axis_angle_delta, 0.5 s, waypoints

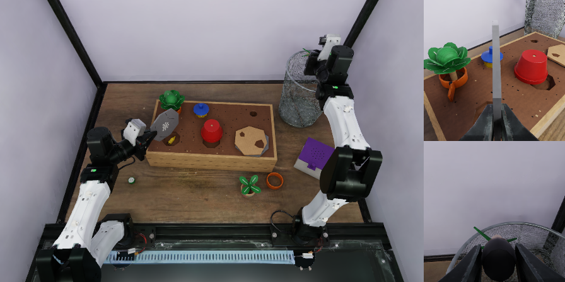R 534 -361 361, 98 -6 -21, -6 -100 1, 27. L 291 201 236, 70 -66 -26, -68 -73 1, 5. Camera -177 4 938, 53 0 -85, -1 -100 0

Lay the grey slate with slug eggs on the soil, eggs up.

right position: 0.1 -0.1 0.0; rotation: 0.61 -0.04 0.79 0.6; gripper: 5.5
left gripper: 0.0
